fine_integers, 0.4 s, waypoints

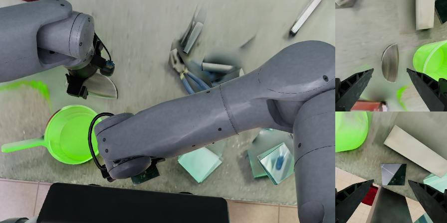R 122 58 43, -10 -5 -99, 45 -89 0, 78. L 324 195 73, -2 1 -100, -99 17 2, 78. Camera 93 -16 903, 19 2 -98, 9 -100 0
12215,5808,4277,30275,7235,-1650,7840,32437,19548,7328,20207,-23903,-274,7840

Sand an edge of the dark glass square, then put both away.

12500,5141,1213,30271,7298,-1654,7840,32670,19448,1318,20078,-23746,-529,7840
